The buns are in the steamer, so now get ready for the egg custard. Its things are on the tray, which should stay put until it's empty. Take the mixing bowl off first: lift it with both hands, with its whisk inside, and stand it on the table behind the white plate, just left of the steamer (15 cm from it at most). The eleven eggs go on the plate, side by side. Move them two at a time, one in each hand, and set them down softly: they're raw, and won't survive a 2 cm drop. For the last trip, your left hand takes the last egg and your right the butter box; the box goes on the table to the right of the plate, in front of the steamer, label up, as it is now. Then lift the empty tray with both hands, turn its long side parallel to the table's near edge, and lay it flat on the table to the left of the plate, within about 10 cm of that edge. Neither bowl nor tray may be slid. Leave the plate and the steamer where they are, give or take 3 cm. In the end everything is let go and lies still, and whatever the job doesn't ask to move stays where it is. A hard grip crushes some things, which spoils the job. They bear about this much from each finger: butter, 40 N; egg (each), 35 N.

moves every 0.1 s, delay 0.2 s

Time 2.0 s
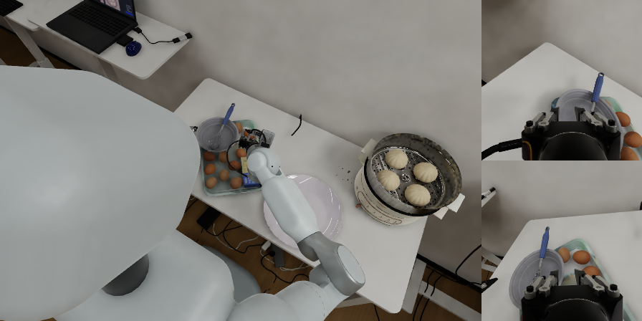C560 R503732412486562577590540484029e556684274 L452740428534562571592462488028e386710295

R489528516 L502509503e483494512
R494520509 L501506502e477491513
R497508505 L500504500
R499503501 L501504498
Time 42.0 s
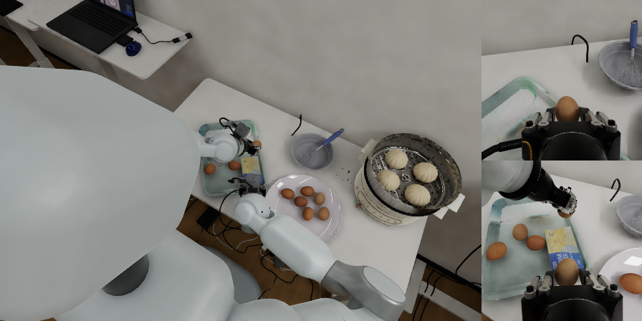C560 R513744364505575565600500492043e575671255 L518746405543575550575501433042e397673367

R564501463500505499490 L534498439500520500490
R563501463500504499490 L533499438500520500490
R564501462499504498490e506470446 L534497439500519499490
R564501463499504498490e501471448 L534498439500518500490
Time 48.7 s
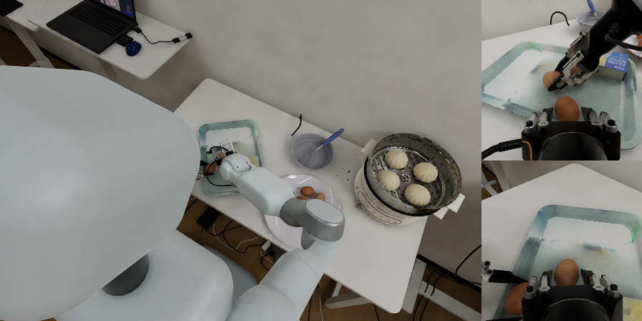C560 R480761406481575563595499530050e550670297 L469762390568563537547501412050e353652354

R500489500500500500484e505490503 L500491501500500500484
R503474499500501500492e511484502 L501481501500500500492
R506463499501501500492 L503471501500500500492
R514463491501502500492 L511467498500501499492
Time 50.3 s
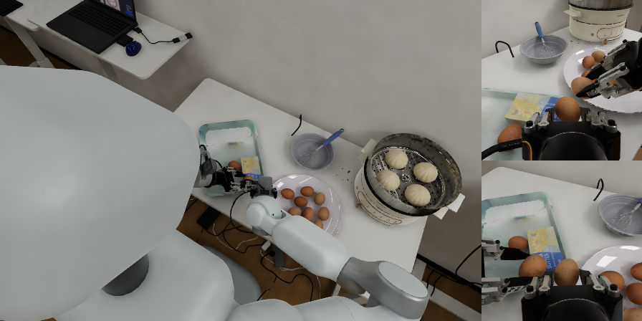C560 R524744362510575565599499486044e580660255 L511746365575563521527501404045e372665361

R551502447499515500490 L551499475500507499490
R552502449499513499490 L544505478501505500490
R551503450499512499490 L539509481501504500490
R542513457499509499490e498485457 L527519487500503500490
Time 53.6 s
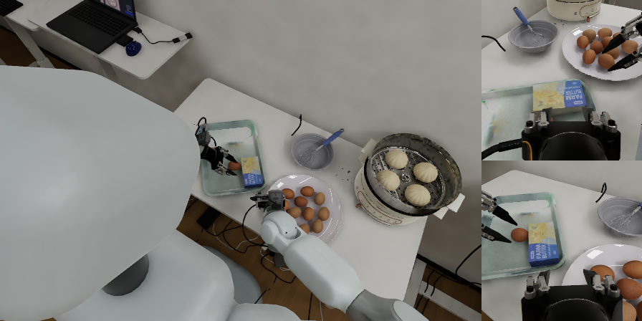C560 R524744360498571570600500502061e581664241 L494746382568574499497500400055e365654363

R478497530501496500500e490510528 L491511514
R485496520 L498512508
R493497510 L503507501
R498498505 L500503500
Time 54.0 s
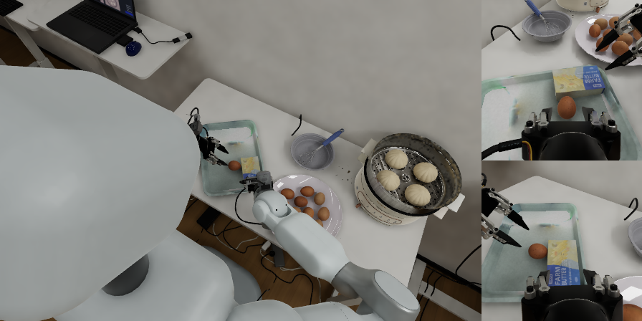C560 R513743374491570571599500513061e577668255 L487749393566575499498501400055e363652363

R501498502
R502498502
R502498502
R502498502
R501499501
hold
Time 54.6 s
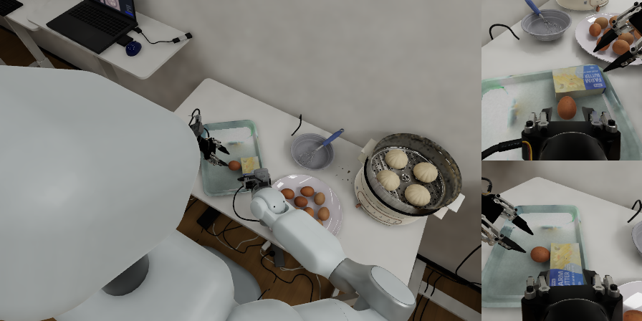C560 R512743376491569571599500513061e576669257 L488750393566575499497501400055e364652363

hold
hold
R500503502500500500529 L502502500
R500506504500500500529 L503505500
R498510507500500500520 L506511499
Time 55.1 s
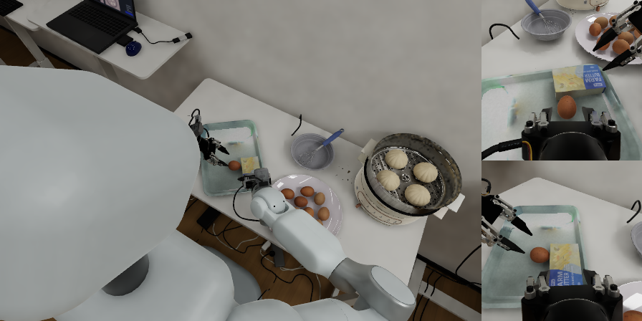C560 R512743376491569571599500513065e576669257 L488751393566575499497501400055e364653363

R497512508500500500505 L507516498
R495522512e493504516 L510519498
R494530516e489508520 L511521499
R495530517 L509518500
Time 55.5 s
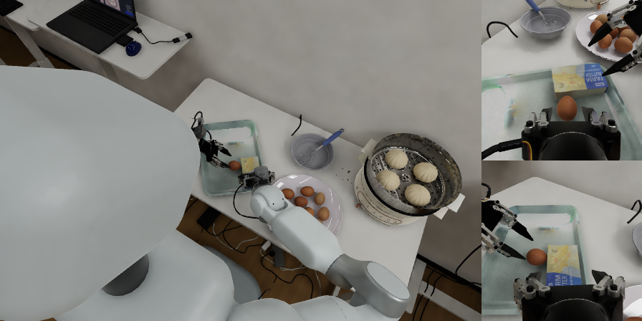C560 R512747380492569572599499512090e574670260 L490755393566575499497502400055e367655364

R494526516 L506515500
R494521509 L504510500
R495514505 L503507499
R497507502 L502504500
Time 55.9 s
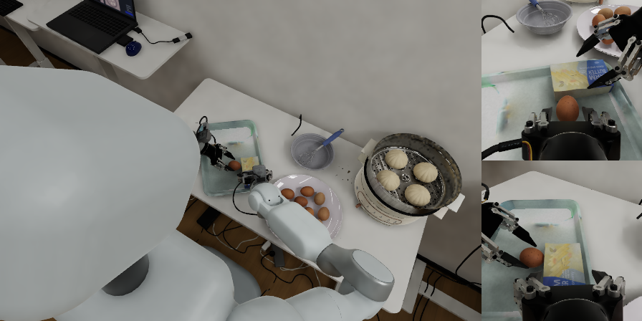C560 R512757387492569572599499512090e570673266 L494761393566575499497501400055e371659365

R498504499 L501502500
R498503498
R498503498
R498503498
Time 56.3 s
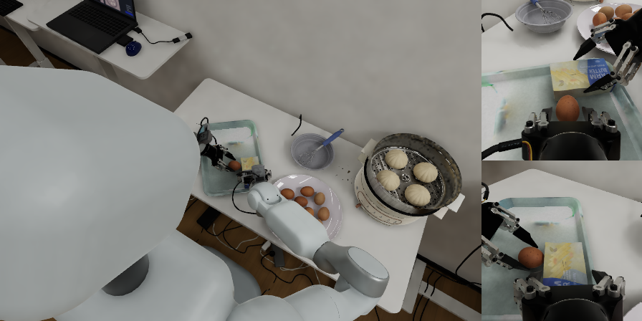C560 R511759388492569572599499512090e569674268 L494762393566575499498501400055e372660365

R498502498
hold
hold
hold
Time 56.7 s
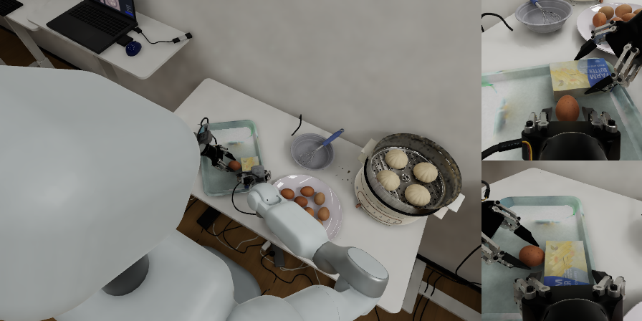C560 R511759387492569572599499512090e569674268 L494763393566575499497501400055e372660365

R499500500500500500492 L500500500500501501492
R498500500500500500492 L500500500500501501492
R499500500500500500484 L501499500500500500484
R500500500500500500484 L500499500500500500484
R500493500500500500484 L500496500499500500484
R500487500500500500485 L500492500499500500486
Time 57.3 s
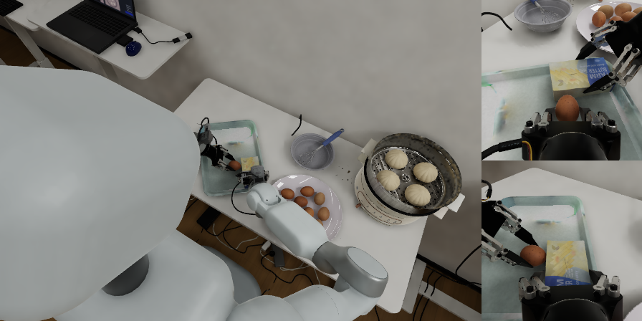C560 R510760387491569571599500512076e569674268 L494763393565576499497501400043e373660365

R504472499501500500492 L501483501500500500492
R508459500501501500492 L502474501501500499492
R521460492501503500492 L506469496501500499492
R531466484502503500490 L509469492500499500490
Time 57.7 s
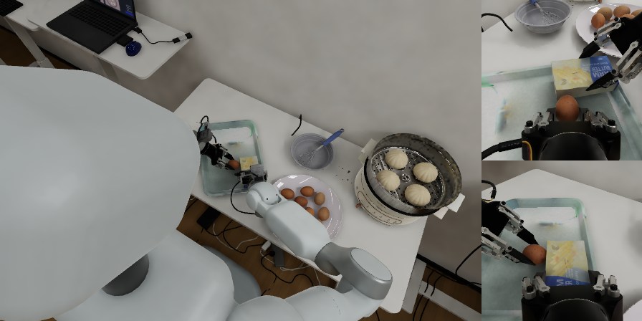C560 R510754386491570571599500513072e571672266 L494759392565576499497501400040e371658365

R548482469501505499490 L518473482500498499490
R558490461500507499490 L523478477500497499490
R563496456500509499490 L528487465499496499490
R564498455500510499490 L533492459500495499490
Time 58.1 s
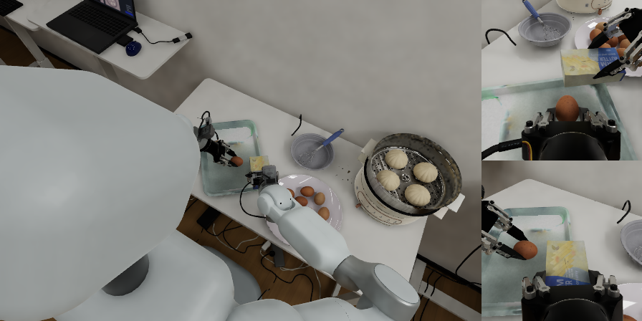C560 R522743377494569572600500508072e578665255 L498749389565576501501501400040e370656365

R563500453499511499490 L535496453499494499490
R563499454499512499490 L536497453499493499490
R562499454500512500490e501480445 L536498454499493499490
R563499453500512500490e498479447 L536498454499492499490
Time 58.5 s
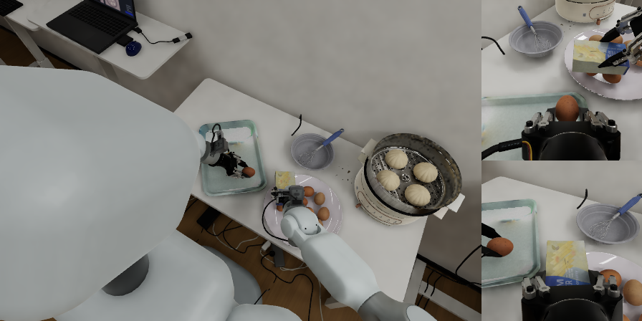C560 R545743360504569572600499495072e584656234 L510746374565576508511502401040e376663365

R564500451499513499490 L535498455499491499490e539528497
R562500451499513499490 L535498453499492500490e544526496
R561498453500512499490 L535498455500493500490
R562499452499511499490 L536499455500492499490
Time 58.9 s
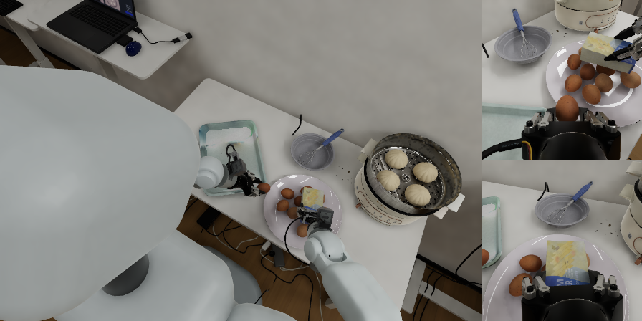C560 R568743342516569570598500478072e583647216 L525746358563576517525501403040e390676362

R564499452499511499490 L534502456499492500490
R565498452500511499490 L533503458499493500490e551517487
R561502453499509499490 L528509466499495500490e545506493
R559506454499508498490 L523514473501497500490
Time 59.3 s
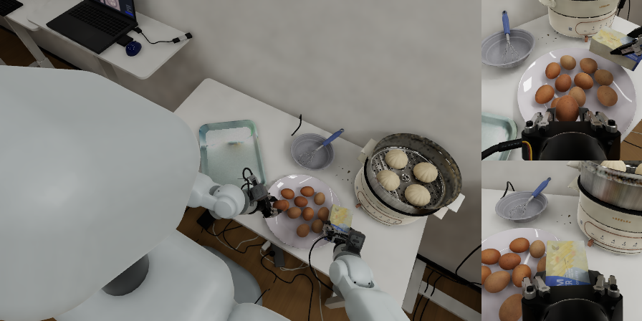C560 R590743325525569568593501464072e582636204 L539746340561576525536501407040e409688355

R546516464499506499490 L515522483
R534526472499505499490 L509528486500499501490
R517533486 L503528495e509501497
R505538495 L501523498e506499500
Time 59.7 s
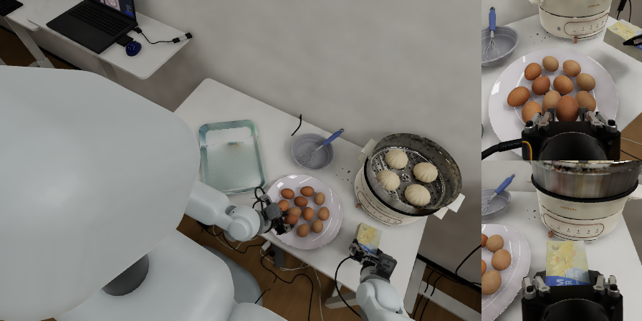C560 R610747309533569565590499456072e580631199 L548752330560575527541501409040e422692351

R498528500 L500515501
R498517501e499515502 L500509501
R500506502e498509498 L501504499
R501502500
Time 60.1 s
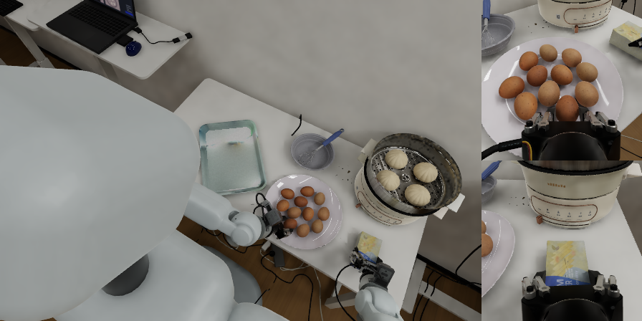C560 R613759307534569564589499454072e581637202 L548760329559576528541501409040e424692350

hold
hold
hold
hold
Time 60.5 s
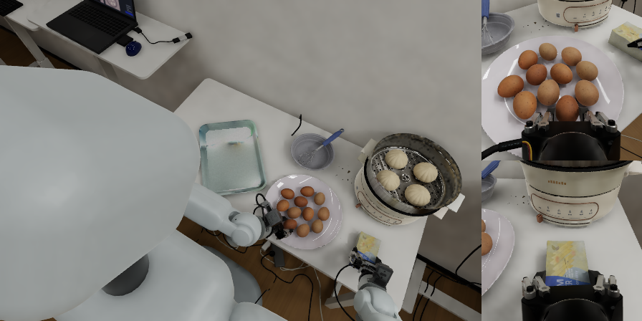C560 R613760307534569564589499454072e580639202 L548761329559576528541501409040e424693350

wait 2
R500499501500500500519 L500500500500500500517
R500499501500500500519 L500500500500500500517
R499495498500500500515 L497495499500500500514
R497492495 L494490497
R495482489 L487477495
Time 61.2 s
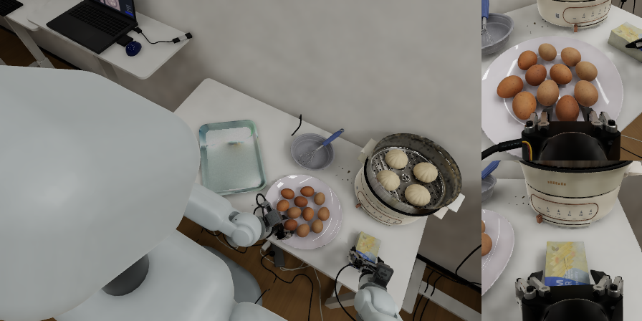C560 R613760307534569564589499454088e580638202 L548761329559576528541501409054e424693350

R493475483 L482467493
R491468478499502501500 L479464499
R490465476499504503500 L476466508499501499500e479482521
R484468484500504503500 L470475528499502499500e466472530
